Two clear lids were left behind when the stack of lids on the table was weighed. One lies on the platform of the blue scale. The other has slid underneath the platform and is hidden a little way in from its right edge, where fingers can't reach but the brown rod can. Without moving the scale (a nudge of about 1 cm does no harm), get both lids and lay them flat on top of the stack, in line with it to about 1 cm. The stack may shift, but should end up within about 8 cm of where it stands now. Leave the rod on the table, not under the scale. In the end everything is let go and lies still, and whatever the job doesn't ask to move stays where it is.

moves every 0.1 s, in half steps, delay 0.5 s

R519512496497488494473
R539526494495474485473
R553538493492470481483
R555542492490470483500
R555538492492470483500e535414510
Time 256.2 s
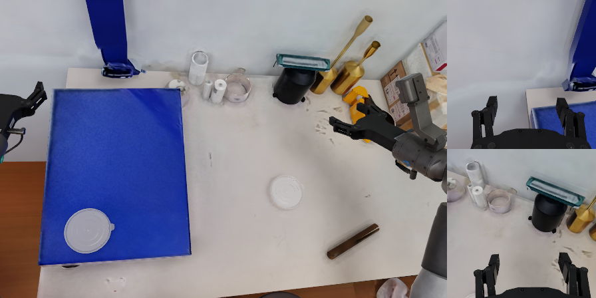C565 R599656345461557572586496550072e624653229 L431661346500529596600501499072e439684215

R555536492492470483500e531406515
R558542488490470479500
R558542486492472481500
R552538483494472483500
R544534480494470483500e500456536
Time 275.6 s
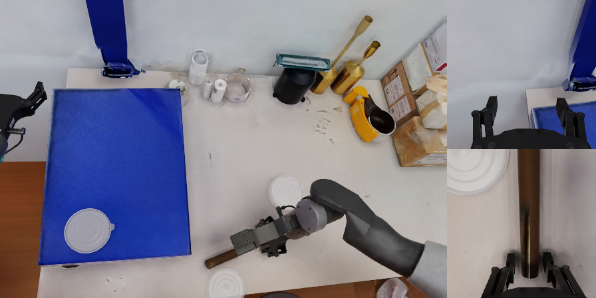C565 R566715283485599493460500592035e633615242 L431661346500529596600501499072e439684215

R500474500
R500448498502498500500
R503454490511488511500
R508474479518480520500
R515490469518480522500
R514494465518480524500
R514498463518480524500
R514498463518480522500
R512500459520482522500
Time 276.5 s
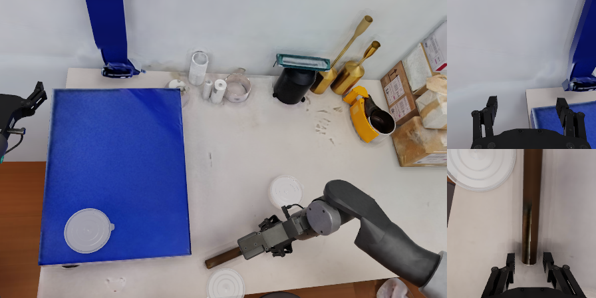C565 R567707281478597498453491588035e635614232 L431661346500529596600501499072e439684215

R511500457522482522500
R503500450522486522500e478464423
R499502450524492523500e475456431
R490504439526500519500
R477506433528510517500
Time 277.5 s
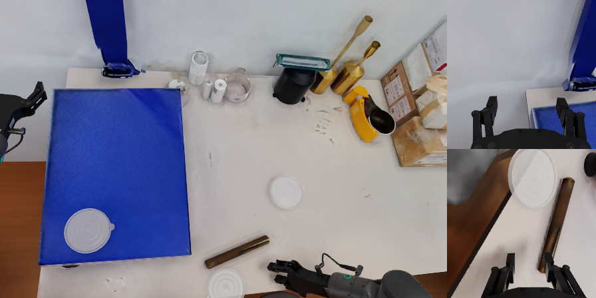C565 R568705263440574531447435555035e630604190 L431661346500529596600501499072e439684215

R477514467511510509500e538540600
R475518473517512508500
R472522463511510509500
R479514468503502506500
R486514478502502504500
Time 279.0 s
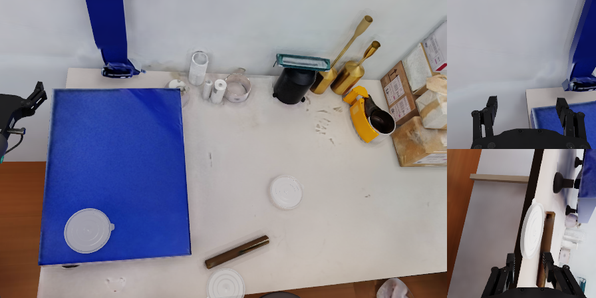C565 R554712244443541572475409532035e634627233 L431661346500529596600501499072e439684215

hold
hold
R491504513
R481508526
R479504532
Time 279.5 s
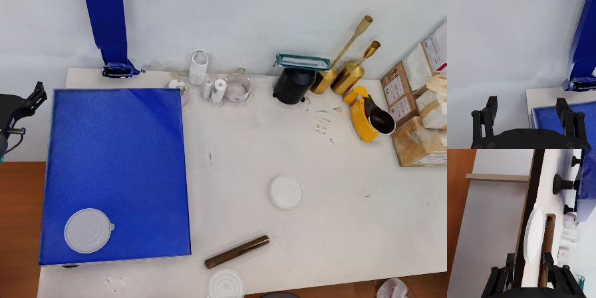C565 R553713244444539573476408531035e633631233 L431661346500529596600501499072e439684215

R479502528
R481500524e501500488
R481498524e503498486
R495492514500502500464
R498484504500502500464
R500484498500502500477
R502488496498500498491
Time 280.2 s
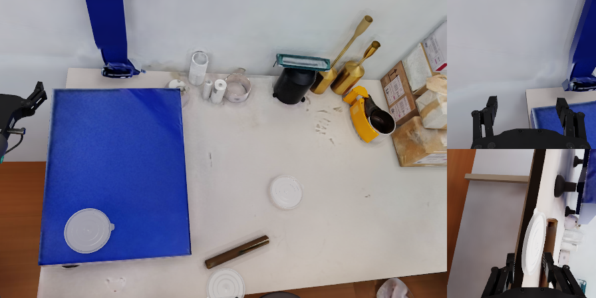C565 R548715250443539573476408531035e633632234 L431661346500529596600501499072e439684215

R504490496498500498492
R504490496496500498493
R502496496498500500494
R502500498498502500494
R502486496
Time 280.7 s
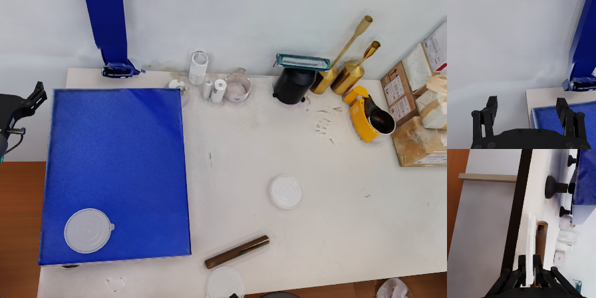C565 R547711252444538574477407530007e633630232 L431661346500529596600501499072e439684215

R503470494
R505458494
R504456496
R502474496
R500492498
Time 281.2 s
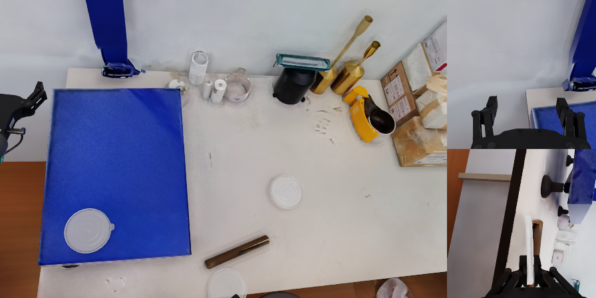C565 R547709252444539574476408531006e634627231 L431661346500529596600501499072e439684215

hold
hold
R518490522502500500494
R533480546
R542476561506502501494
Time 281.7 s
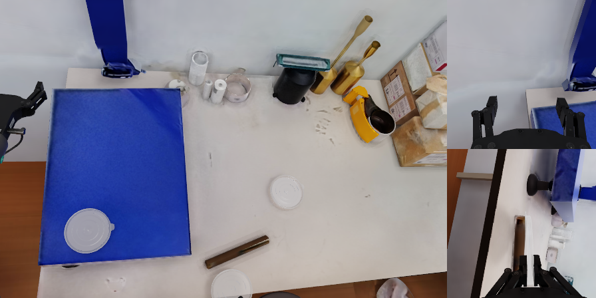C565 R548701251445539574476408531006e636618228 L431661346500529596600501499072e439684215

R542474563506502503494
R540478558
R544484561506500501494
R544490563508502503494
R544494561506502501494
R542494561506500501494
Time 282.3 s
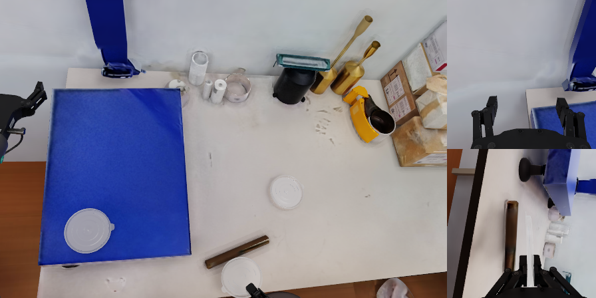C565 R555697260444537574479407530006e636608224 L431661346500529596600501499072e439684215

R546496563
R546498561506502501494
R544498561506502501494e501502508
R544498561506500503494
R540498558
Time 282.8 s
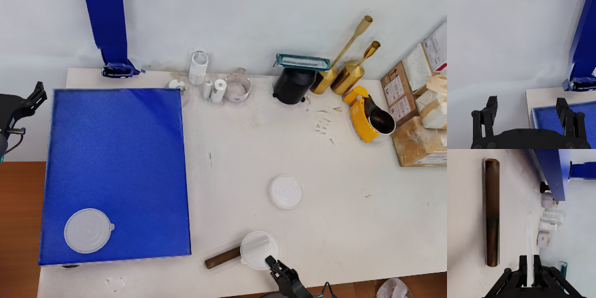C565 R565695275444534576481406528006e635600219 L431661346500529596600501499072e439684215

R542498559504500500494
R540496558506502501494
R537498552
R526498537
R521498532504500500494
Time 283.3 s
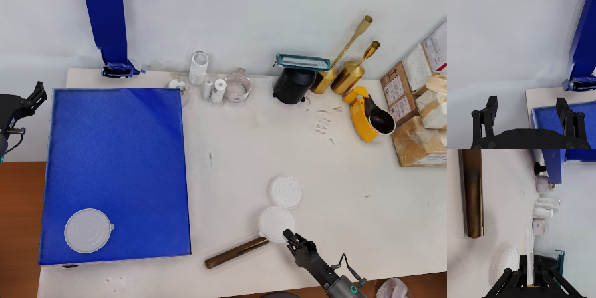C565 R576695289444530577483405525006e635600219 L431661346500529596600501499072e439684215

R517500528
R515498526
R514498522
R512498517502500502494
R510498515
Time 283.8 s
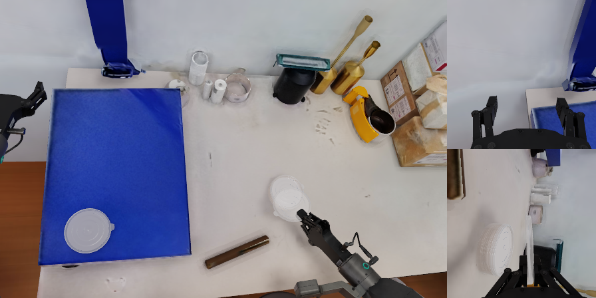C565 R584695300444528578484404523006e636602220 L431661346500529596600501499072e439684215

R508498515
R507498515
R507498515
R507498511
R503498506
